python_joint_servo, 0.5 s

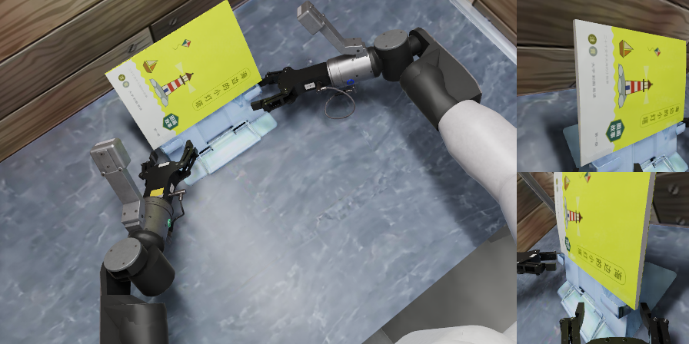R joints 31 36 -23 -46 38 19 65, 549 -225 58, 45 82 -35, 65 -57 -50, 68. L joints -21 15 37 -85 -47 33 6, 547 -20 65, 65 -57 -50, -45 -82 34, 68. Camera 184 52 965, 25 -19 -95, -60 -80 0
right.servo_j([0.537, 0.624, -0.405, -0.802, 0.665, 0.337, 1.129])
right.gripper.move(0.068)
left.servo_j([-0.362, 0.265, 0.641, -1.491, -0.828, 0.580, 0.100])
left.gripper.move(0.068)

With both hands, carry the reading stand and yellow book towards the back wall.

right.servo_j([0.506, 0.729, -0.444, -0.863, 0.762, 0.345, 1.143])
right.gripper.move(0.070)
left.servo_j([-0.312, 0.312, 0.608, -1.609, -0.861, 0.632, 0.134])
